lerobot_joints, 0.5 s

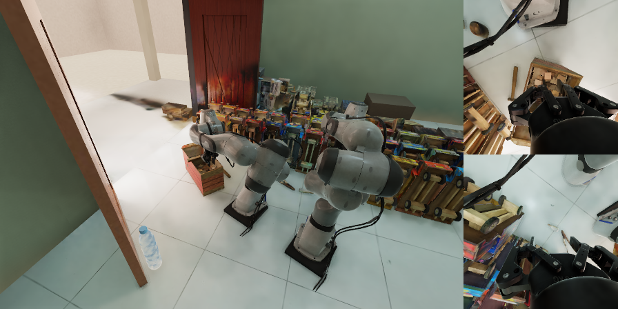R joints 16 -57 -2 -164 1 111 -34, 271 -122 300, 5 7 -100, -76 65 1, 87. L joints 53 -73 57 -166 54 99 -20, -89 472 208, 0 -1 -100, -100 6 0, 33. Camera -813 -302 980, 63 53 -56, 65 -76 0
{"right_j1.pos": 16.3, "right_j2.pos": -56.5, "right_j3.pos": -2.2, "right_j4.pos": -163.6, "right_j5.pos": 1.0, "right_j6.pos": 111.1, "right_j7.pos": -34.1, "right_grip.pos": 100, "left_j1.pos": 52.9, "left_j2.pos": -72.5, "left_j3.pos": 57.1, "left_j4.pos": -165.5, "left_j5.pos": 53.8, "left_j6.pos": 98.8, "left_j7.pos": -20.2, "left_grip.pos": 38}

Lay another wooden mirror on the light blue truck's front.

{"right_j1.pos": 16.3, "right_j2.pos": -56.5, "right_j3.pos": -2.2, "right_j4.pos": -163.6, "right_j5.pos": 1.0, "right_j6.pos": 111.1, "right_j7.pos": -34.1, "right_grip.pos": 99, "left_j1.pos": 52.8, "left_j2.pos": -67.8, "left_j3.pos": 67.5, "left_j4.pos": -169.0, "left_j5.pos": 63.2, "left_j6.pos": 107.4, "left_j7.pos": -22.4, "left_grip.pos": 38}
